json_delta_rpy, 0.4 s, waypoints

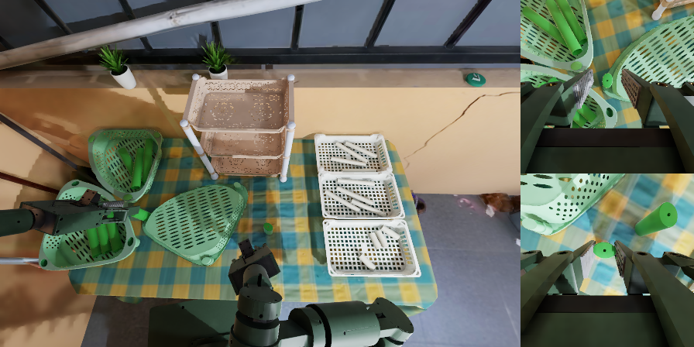R 403 -228 62, 25 8 -97, 28 -96 0, 29. L 577 103 134, 34 -16 -93, -44 -90 0, 45. Base. Camera 353 -272 700, 42 -3 -91, -16 -99 -4

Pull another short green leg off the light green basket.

{"right": {"position": {"x": -0.1, "y": 0.2, "z": 0.0}, "grip": 0.63}, "left": {"position": {"x": 0.2, "y": 1.0, "z": -12.1}, "rotation": {"roll": -0.1, "pitch": -0.1, "yaw": 0.1}, "grip": 0.54}}
